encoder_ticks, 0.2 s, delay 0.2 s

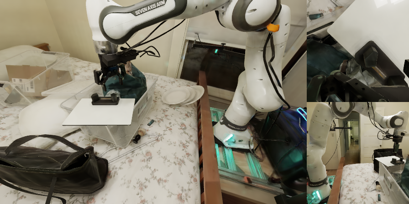R joints 1 22 10 -90 0 109 37, 644 118 343, -7 6 -100, 45 89 2, 88. Camera 341 569 692, 16 -75 -64, -96 -26 7
2058,2302,2157,1019,2053,3293,2473,88

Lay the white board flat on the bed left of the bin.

2061,2315,2153,1039,2042,3282,2485,88
